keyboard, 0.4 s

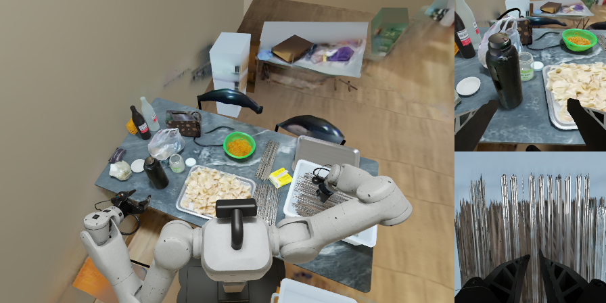R 443 1146 494, -6 99 15, 42 -11 90, 17. L -390 1011 436, 29 58 76, 94 -3 -33, 82. Camera 1287, -1 84 55, 100 1 0

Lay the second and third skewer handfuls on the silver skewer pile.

R> d39 f38 s50 k6 q3 x1
